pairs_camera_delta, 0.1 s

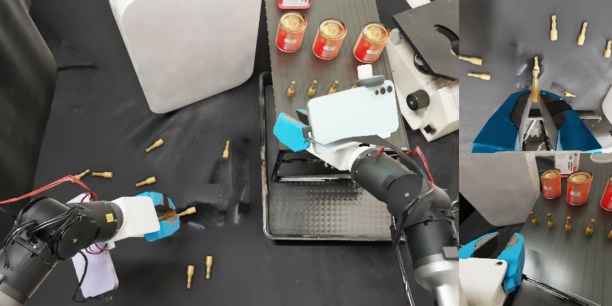R 112 -63 752, -39 -44 81, 92 -17 35, 26. L -111 116 783, 30 7 95, -32 -93 17, 11. Camera 886, 2 -40 -92

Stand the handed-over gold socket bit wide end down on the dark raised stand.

R: position x=-8 y=+19 z=-8 rotation rx=-1.1 ry=-3.8 rz=-0.4 grip=+1 | L: position x=+37 y=-21 z=-24 rotation rx=+7.5 ry=+5.7 rz=+1.9 grip=-11
